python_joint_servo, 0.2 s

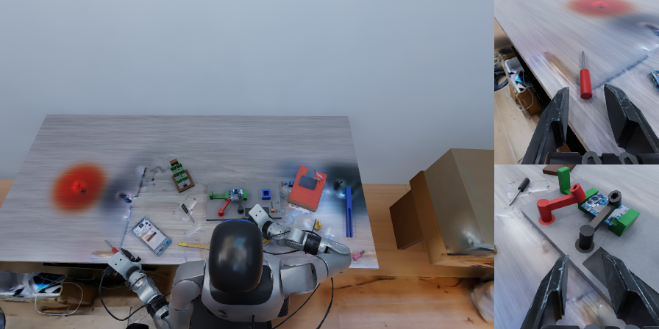R joints -30 -50 60 -30 53 19 -19, 249 -4 51, 57 66 -49, 75 -66 -1, 32. L joints 30 17 42 -2 -38 4 3, 104 468 15, 59 74 -33, 78 -63 1, 33. Camera -99 -28 1049, 50 3 -87, 2 -100 -2
right.servo_j([-0.530, -0.879, 1.042, -0.518, 0.920, 0.338, -0.334])
right.gripper.move(0.032)
left.servo_j([0.515, 0.288, 0.726, -0.038, -0.655, 0.063, 0.056])
left.gripper.move(0.033)

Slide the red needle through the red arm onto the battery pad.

left.servo_j([0.472, 0.321, 0.729, 0.036, -0.646, 0.052, 0.042])
left.gripper.move(0.034)
